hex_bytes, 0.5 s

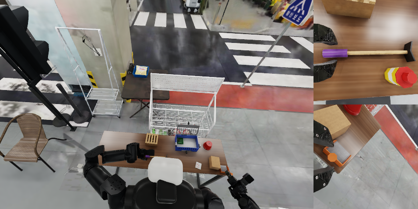R 655 1182 246, 34 75 57, 66 24 -71, 44. L -54 1261 412, 27 95 19, -4 20 -98, 33. Camera 1303, 3 77 64, 100 -3 0

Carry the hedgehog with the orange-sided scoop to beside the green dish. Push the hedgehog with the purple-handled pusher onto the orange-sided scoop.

801806863800800800FFF7FA7FF878800800800FFF
